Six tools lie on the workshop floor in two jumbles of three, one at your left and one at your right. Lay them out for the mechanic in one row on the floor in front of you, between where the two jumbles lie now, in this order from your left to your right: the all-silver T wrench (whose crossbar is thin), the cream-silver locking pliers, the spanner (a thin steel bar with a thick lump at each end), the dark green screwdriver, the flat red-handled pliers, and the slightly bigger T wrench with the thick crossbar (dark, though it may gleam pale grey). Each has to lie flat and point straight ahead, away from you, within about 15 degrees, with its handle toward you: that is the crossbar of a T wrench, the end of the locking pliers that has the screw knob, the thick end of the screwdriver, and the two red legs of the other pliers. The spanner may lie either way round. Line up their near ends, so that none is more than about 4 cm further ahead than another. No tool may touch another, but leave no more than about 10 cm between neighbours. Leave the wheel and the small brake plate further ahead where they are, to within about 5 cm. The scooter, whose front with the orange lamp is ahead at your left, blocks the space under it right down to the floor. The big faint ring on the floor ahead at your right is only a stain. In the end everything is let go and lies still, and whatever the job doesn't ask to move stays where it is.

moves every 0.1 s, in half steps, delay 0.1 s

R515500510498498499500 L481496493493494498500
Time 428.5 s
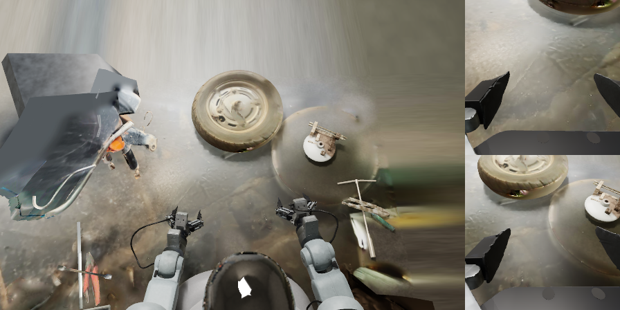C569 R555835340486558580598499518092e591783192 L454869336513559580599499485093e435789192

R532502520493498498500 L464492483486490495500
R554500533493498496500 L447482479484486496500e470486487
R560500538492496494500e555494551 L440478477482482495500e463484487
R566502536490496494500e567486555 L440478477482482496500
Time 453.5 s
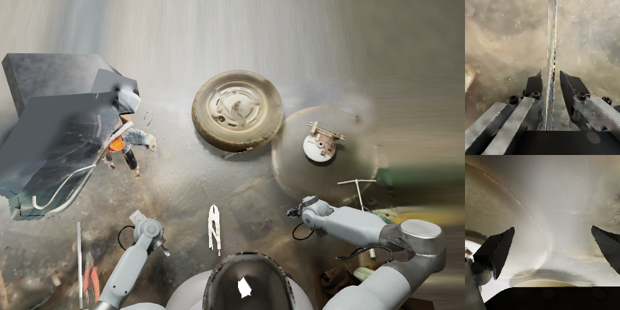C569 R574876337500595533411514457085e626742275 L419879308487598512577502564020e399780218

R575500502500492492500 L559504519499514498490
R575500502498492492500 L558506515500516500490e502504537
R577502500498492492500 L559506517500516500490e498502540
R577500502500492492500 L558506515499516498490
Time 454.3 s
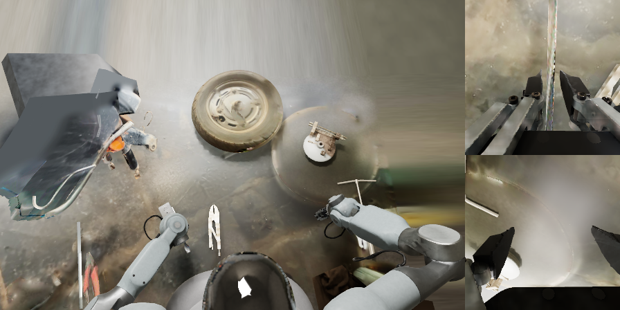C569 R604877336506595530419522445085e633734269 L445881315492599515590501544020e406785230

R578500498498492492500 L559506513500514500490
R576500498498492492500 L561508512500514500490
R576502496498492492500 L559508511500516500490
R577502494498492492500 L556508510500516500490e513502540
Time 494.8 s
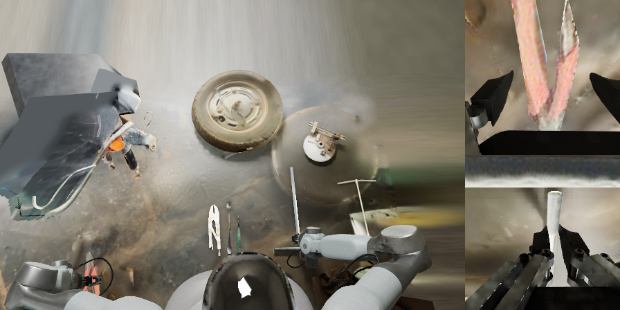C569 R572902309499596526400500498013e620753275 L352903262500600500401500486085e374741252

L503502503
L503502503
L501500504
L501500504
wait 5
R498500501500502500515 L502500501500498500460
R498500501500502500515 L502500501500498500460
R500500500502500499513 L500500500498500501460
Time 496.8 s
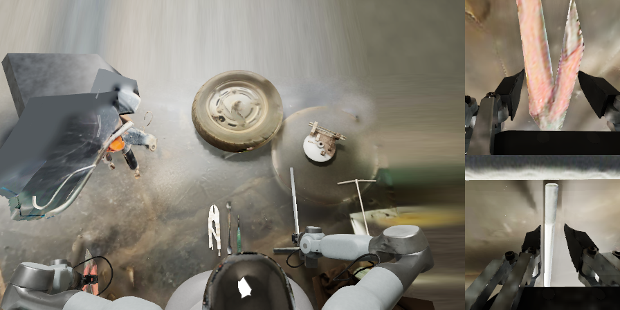C569 R572898310499596527400499499026e622750274 L352900263499600500401499486061e372737250

R512404497 L518406504
R524402496 L540406510
R519442495 L539448512
R503482495 L522486511
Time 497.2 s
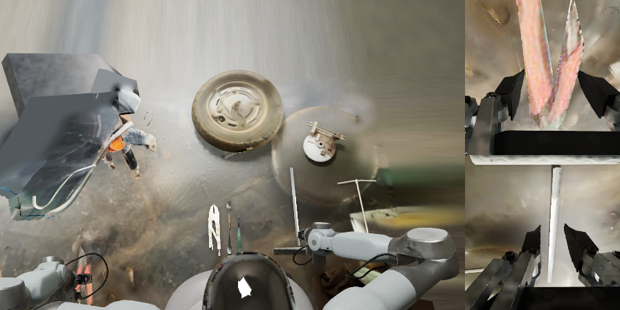C569 R576880310499596527400499499026e630739270 L354881263499600500401499486061e366721240

R498500492 L506500500
R503500495
R503502495
R503502495
R503502495
R503502495
R503502495
R503500497
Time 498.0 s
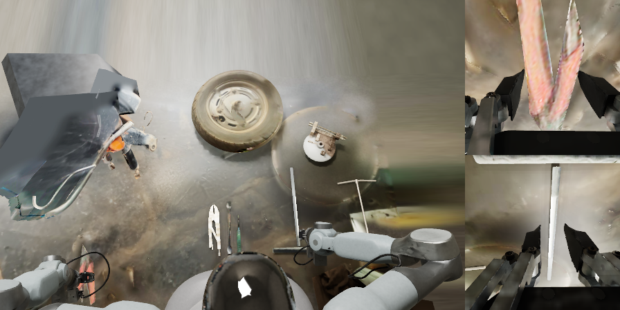C569 R575880310499596527400499499026e631738270 L355881264500600500401500486061e366720239

hold
hold
hold
R513498501499498498540 L514498513
R521494501499498498540 L530498527
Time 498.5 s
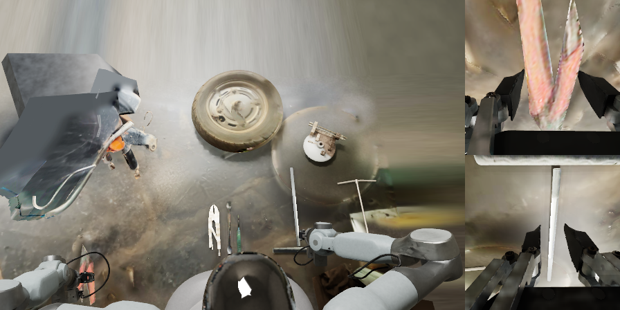C569 R576880309499596527400499498031e631738269 L355881264499600499401499486061e366720239

R530492502500500500540 L548498547
R534492503498500501531 L558498555501502498490
R536492505498500501519 L559498557
R537492507500500500510 L558498553501502496490
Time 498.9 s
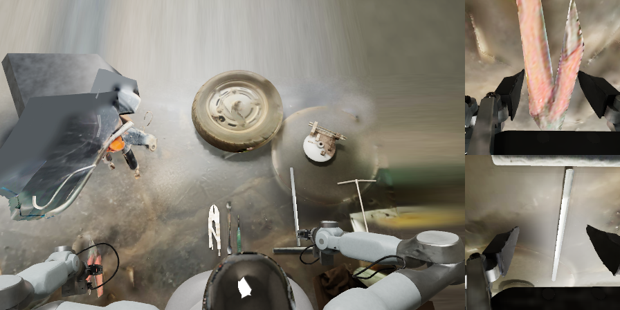C569 R581878310499597525400499497079e634735267 L363881272499600499401499487061e366721241

R538492504 L558498553
R538494504498500499500 L558498553
R539494506 L562498552501502498490
R539494508 L563498549
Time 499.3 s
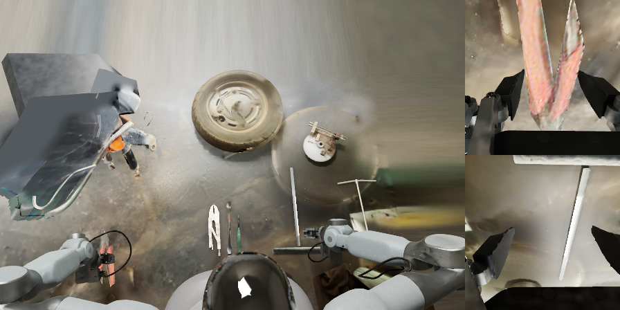C569 R588877310499597524400500497085e636731264 L374880282500600499401500488061e368723246

R540494504 L562498545501502498490
R538496504498500501500 L562498545
R538496504 L564498545501502498490
R541494507 L566498544
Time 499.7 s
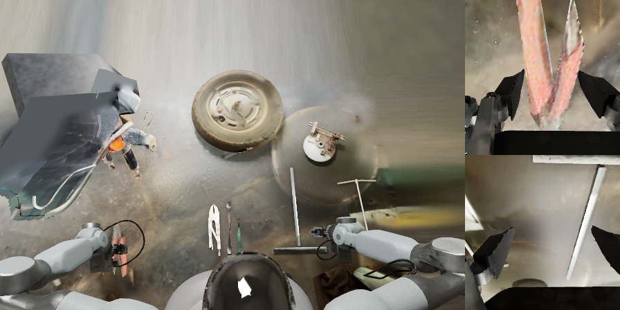C569 R596876311498597524400499496085e638729261 L386880290501600500401501489061e369725252

R540496504498500499500 L567500542501504498490e510520522
R538496504 L565500540e513522524
R539496506 L566500538501502496490
R540498504 L568500536
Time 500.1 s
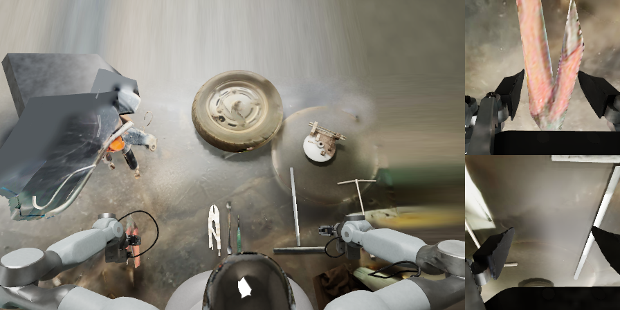C569 R603875312499597522400500496085e639727259 L399880299502600500400502491061e372729257

R540498504498500499500 L568500536
R541498506 L570500537501502498490
R539498508e506498484 L570500535
R540498504498500499500e505500482 L569500533499502498490
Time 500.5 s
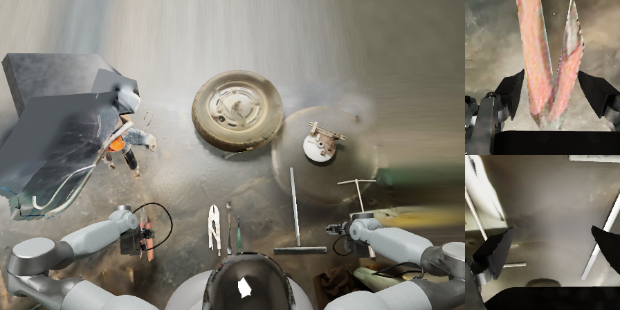C569 R610875313499598521400500495085e640725257 L412880305503600500400503492061e375732264

R540498502 L571500533
R539498506 L569500533501502498490
R540500504 L567500532
R540500504498500501500 L568500529501502498490
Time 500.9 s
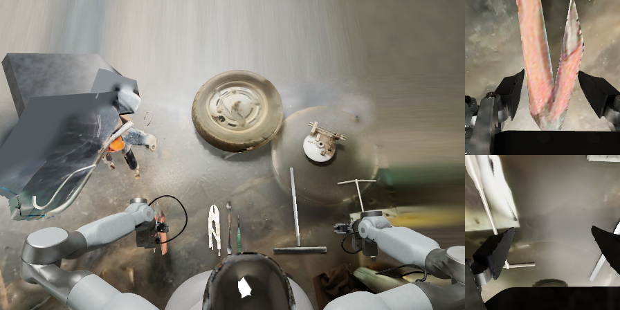C569 R618874313499598520400500495085e641725255 L425880311503600500400503494061e380736271

R540500504 L572502528
R543498505 L569502527
R540500504498500499500 L570502522499502498490
R542500503 L570502522
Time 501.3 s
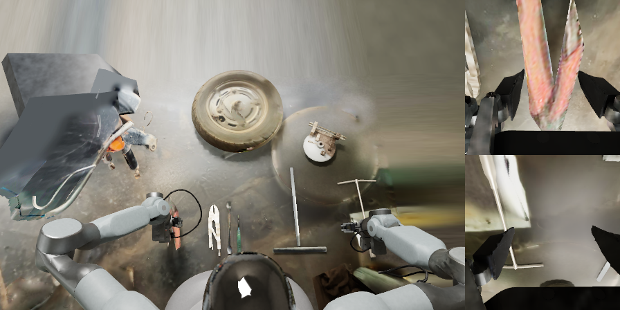C569 R625874313499598519400500495085e641724254 L439881316504600500400504495061e386740278

R539500506 L570504522501502498490
R538500504 L572504522e534530520
R542502503498500499500 L571504518e534530520
R543502505 L573504518499500496490
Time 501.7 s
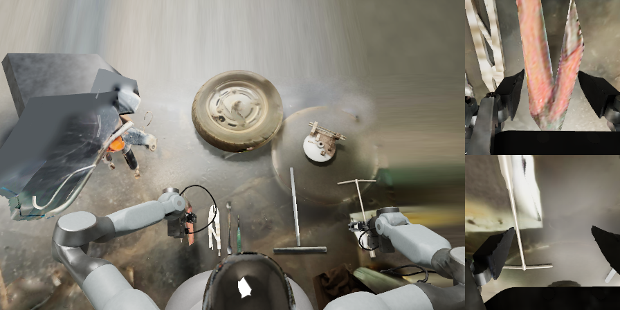C569 R632875314499598518400500494085e641724254 L453881320505600501400505497061e393745283

R539502508 L571504518
R536504505498498501500 L569504519499502498490
R538506504 L572504514
R539506506 L574504513
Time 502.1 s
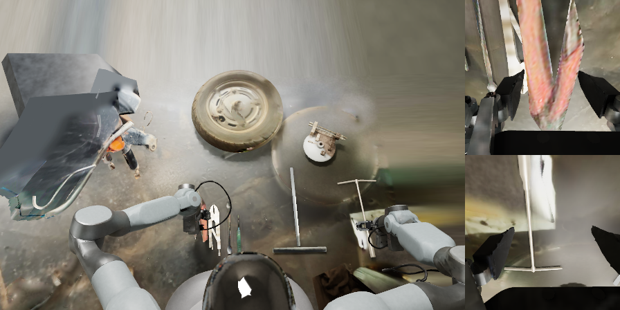C569 R640875315499599516400500493085e641724255 L467882324506600500400506498061e402750289

R536506505 L573504511501502498490
R536508503498500499500 L573504509
R529508500 L570506506
R523506500 L573506503e548530508
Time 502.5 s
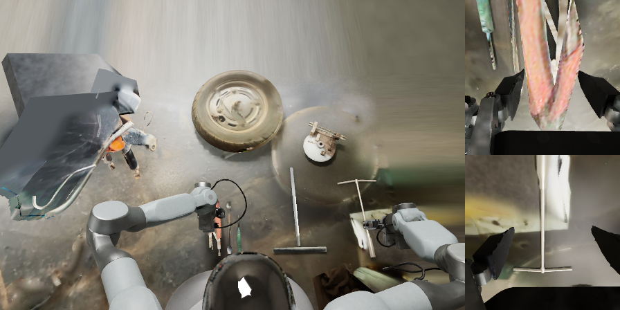C569 R648876316499599516400500493085e640725256 L484883326507600501400507500061e413754293

R512506497 L575506501499502498490e547530506
R504504499 L574506499
L572506497
L573506495499500498490
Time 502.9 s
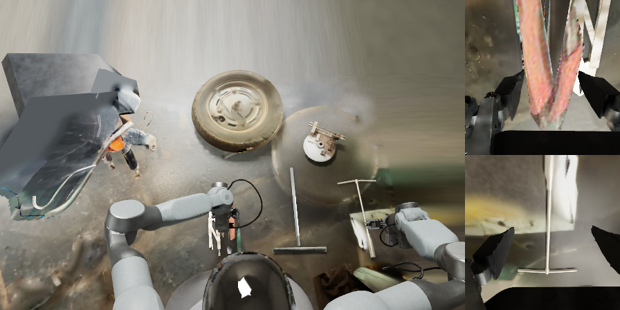C569 R650877316500599515400500494085e640726257 L496884326507600501400507501061e422759295

L573508486
L571508485501502498490
L570508477
L562508477e541530489
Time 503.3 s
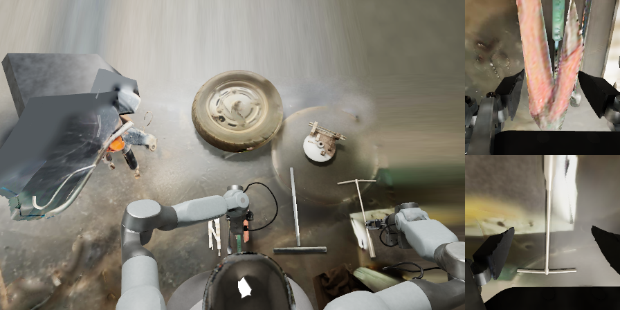C569 R649877316499599515400500493085e640726257 L511885323509600501400509502061e432763296

L541506483e525524487
L533506485499500498490
L530506488
L535504484
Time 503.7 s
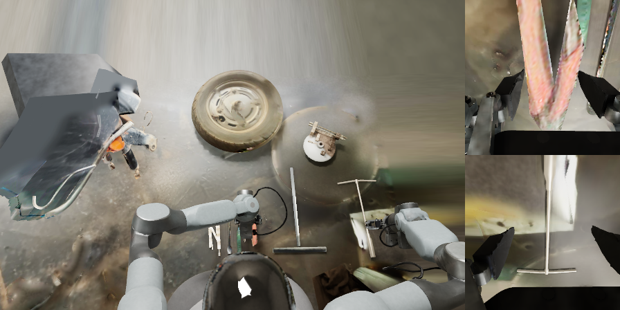C569 R649877316499599515400500493085e640726257 L519887320509600501400509503061e437767294

L527504486
L520502490
L518502491499500498490e507516488
L516502491e507516486
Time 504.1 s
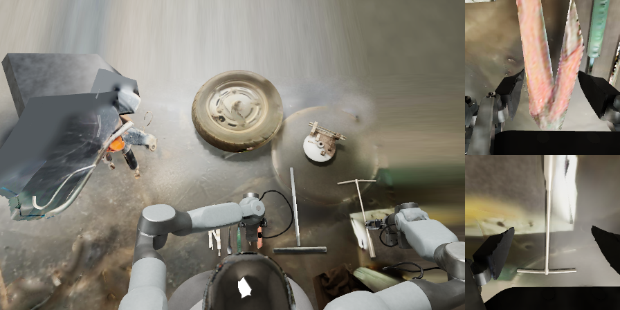C569 R649877316499599515400500493085e640726257 L524887317509600501400509503061e441768294

L518502491
L519502493
L519500493
L511500495
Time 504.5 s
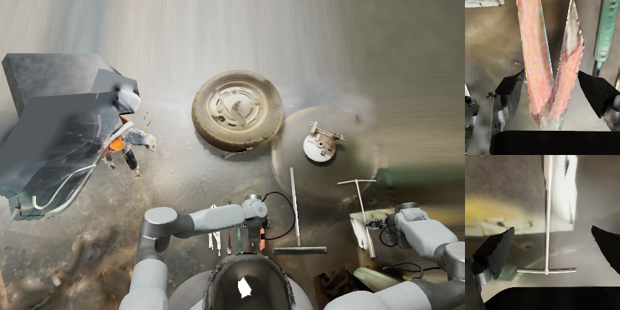C569 R649877316499599515400500493085e640726257 L526888316510600501401510503061e442770292

L506500498
L504500501
L504500499
L506498498
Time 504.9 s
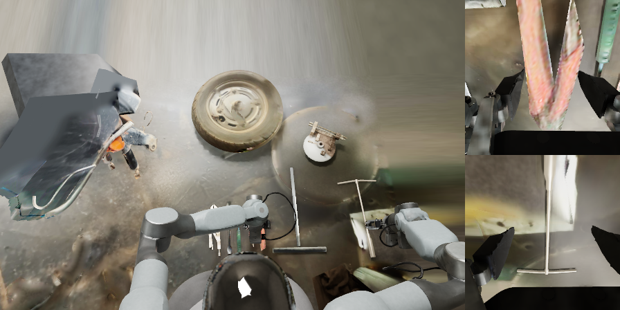C569 R649877316499599515400500493085e639727258 L527888316510600501401510503061e443771292

L504498499
L504498499
L504498499
L504500499
L504500499
hold
L504498499
L504498499
R499524504500500500460 L504516499
R500550506500500500460 L504532499
R502562506498500501460 L498538499
R507560504498500499469 L496536499
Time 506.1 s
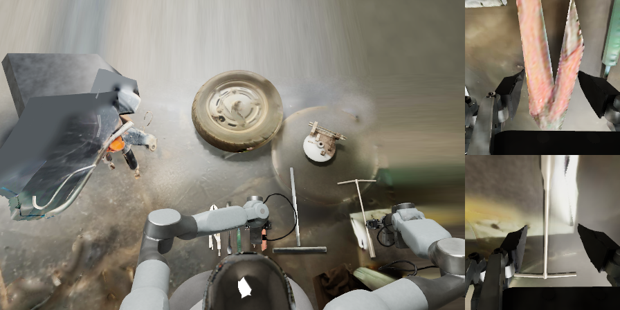C569 R648883317498599515400499493052e637731261 L528892316510599501401510503061e445772291

R510556508499500498481 L498532501
R506550507499500498491 L499526498
R507536504 L498520499e508516483
R505528505 L498514501e504516484
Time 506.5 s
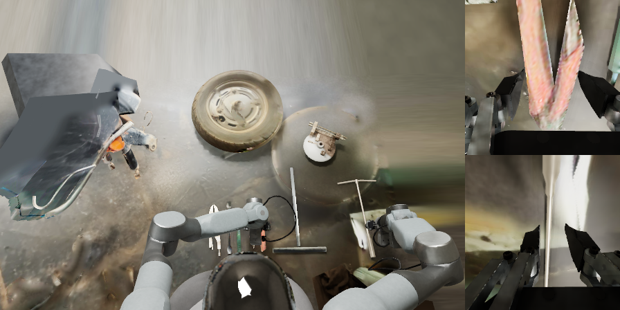C569 R649894318499599514400500493028e631741267 L528897316510599501401510503061e448774289

R505524505 L501510498
R503522505 L502506499
R503516505 L502506499
R502514506 L502508499
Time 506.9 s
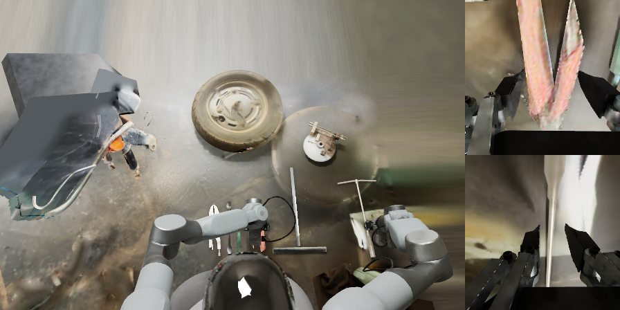C569 R649899319499599514400500493028e628746269 L527899316510600501401510503061e449776288

R502514506 L502508499
R501514504 L499508498
R503506503 L499504498
R501506504 L501504498e501510489
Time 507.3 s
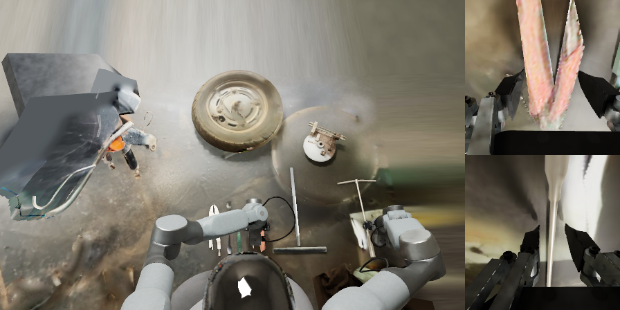C569 R649902319499599514400500493028e626749270 L527901316510600501401510503061e450776287

R499508504 L501506498e503512487
R499506502 L501506496
hold
R501498504
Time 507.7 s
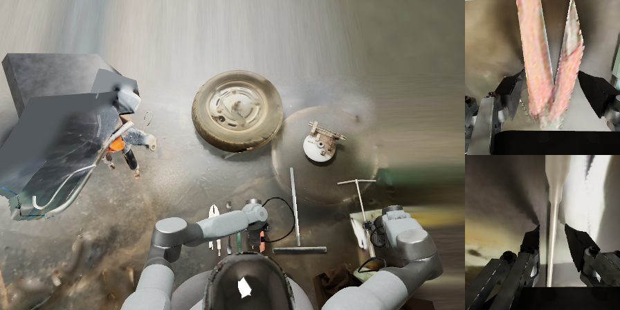C569 R649903319499599514400500493028e625750270 L527902316510600501401510503061e450778286

L504498499
L504498499
hold
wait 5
R500500500500500500473 L500500500500502500515
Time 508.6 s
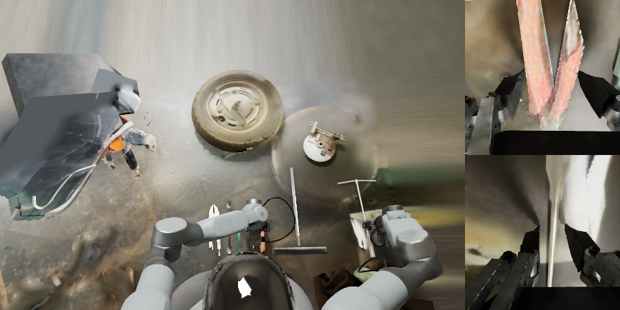C569 R649903320499599515400500493028e625750270 L527902316510600501401510503061e450777286

R500500500500500500473 L500500500500502500515
R500500500500500500482 L501500502500500500513
R500500500500500500494 L498502501500500500505
R500500500500500500493 L496502501
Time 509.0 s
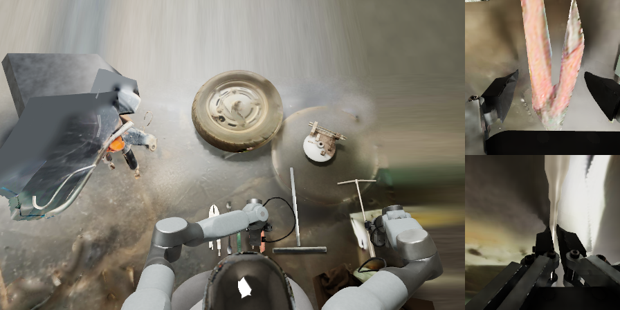C569 R649903320499599515400500493008e625750270 L528901315510599501401510504075e450777286

R500500500500500500493 L496502501
L494502502
R500488500 L494490502
R500476500 L496478501
R505442503 L499446502
R504416501 L500420500
